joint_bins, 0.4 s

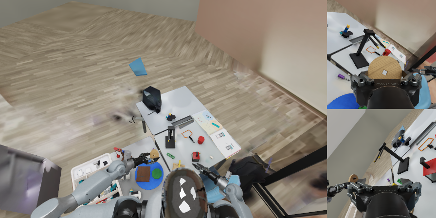R joints -100 55 45 118 73 -32 -33, 346 -159 197, 63 75 -18, 34 -48 -81, 101. L joints 106 -8 -48 -128 -92 14 10, 375 131 235, 50 -73 -46, -54 -68 50, 92. Camera -56 63 1292, 64 2 -77, 5 -100 1

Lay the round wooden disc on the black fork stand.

155 120 93 116 179 117 147 255 58 98 234 152 168 78 180 129
